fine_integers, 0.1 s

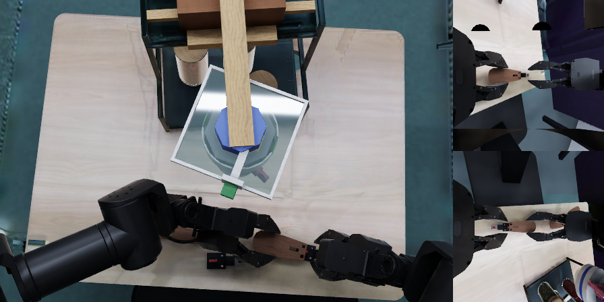R 201 -131 76, 7 40 -91, 99 -17 0, 35. L 216 -33 53, -11 -70 -71, -99 16 -1, 45. Camera 167 53 1206, 20 1 -98, 6 -100 0
20066,-13107,7590,-21709,-18278,-4622,3544,21563,-3286,5255,15934,-18807,6663,4477

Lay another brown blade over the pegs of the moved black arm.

20070,-13094,7599,-21707,-18278,-4625,3598,21468,-3573,5036,15910,-18826,6645,3149
